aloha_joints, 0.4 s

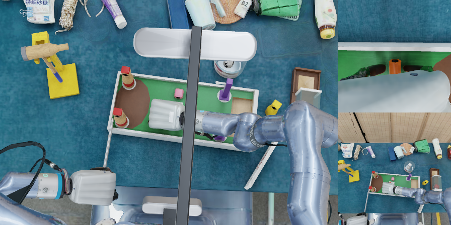R joints 79 -87 1 -81 -91 28 -19, 349 28 47, -2 -8 -100, 9 99 -8, 34, tips -7 94 119, -23 119 144, -25 79 89, -39 79 74, -58 82 68. L joints -43 -43 20 -118 142 55 30, 139 190 146, 0 4 -100, -8 -100 -4, 25, tips 3 96 120, 24 118 144, 24 77 86, 39 75 74, 56 75 66. Camera 32 7 1244, 28 2 -96, 6 -100 0
[-0.746, -0.749, 0.344, -2.061, 2.478, 0.968, 0.525, 0.25, 0.003, 0.096, 0.120, 0.024, 0.118, 0.144, 0.024, 0.077, 0.086, 0.039, 0.075, 0.074, 0.056, 0.075, 0.066, 1.386, -1.520, 0.011, -1.422, -1.591, 0.491, -0.326, 0.33, -0.007, 0.094, 0.119, -0.023, 0.119, 0.144, -0.025, 0.079, 0.089, -0.039, 0.079, 0.074, -0.058, 0.082, 0.068]

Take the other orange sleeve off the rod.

[-0.800, -0.564, 0.413, -1.910, 2.600, 1.274, 0.304, 0.00, 0.003, 0.096, 0.120, 0.024, 0.117, 0.143, 0.024, 0.077, 0.086, 0.039, 0.075, 0.074, 0.056, 0.075, 0.066, 1.407, -1.440, 0.039, -1.510, -1.543, 0.460, -0.362, 0.41, -0.007, 0.094, 0.119, -0.023, 0.120, 0.145, -0.025, 0.079, 0.089, -0.039, 0.079, 0.074, -0.058, 0.082, 0.068]
